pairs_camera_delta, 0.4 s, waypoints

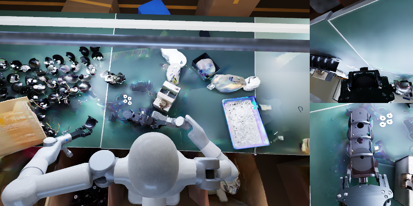R -5 131 1202, -69 3 72, 26 -92 29, 59. L -466 187 1176, 49 -21 84, -85 -31 42, 59. Camera 1277, 0 -29 -96

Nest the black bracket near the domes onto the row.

R: position x=+0 y=+0 z=+0 rotation rx=-0.1 ry=+0.1 rz=+0.1 grip=-41 | L: position x=+53 y=-43 z=+0 rotation rx=-15.8 ry=+4.9 rz=-25.9 grip=-41
